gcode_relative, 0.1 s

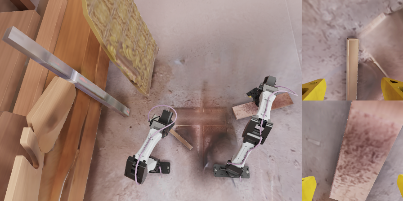R 402 -391 101, 13 -3 -99, -82 -56 -9, 93. L 229 153 117, 26 -1 -96, 78 -59 22, 63. Camera -120 0 1420, 37 18 -91, 7 -98 -17

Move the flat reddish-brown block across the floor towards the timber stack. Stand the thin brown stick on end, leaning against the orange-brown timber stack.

T1 G91 G1 X1.4 Y-7.2 Z-0.7 A-0.1 B-0.2 C-1.9 S94.0
T2 G91 G1 X-3.0 Y-6.1 Z-4.2 A-1.2 B0.6 C-0.4 S61.6
